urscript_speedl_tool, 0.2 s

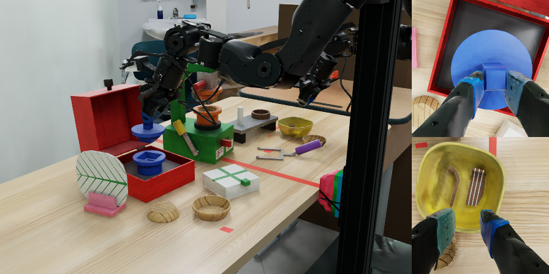R 280 374 1300, -32 91 25, 62 1 79, 18. L -125 312 974, -41 89 20, 43 0 90, 16. Camera 470, 0 34 94, 100 1 0

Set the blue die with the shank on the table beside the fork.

speedl(in_tool([0.000, 0.000, 0.000, 0.00, 0.00, 0.00]), a=5) # right
rq_move(207) # right
speedl(in_tool([-0.115, 0.055, -0.072, -0.04, 0.00, 0.10]), a=5) # left
rq_move(255) # left
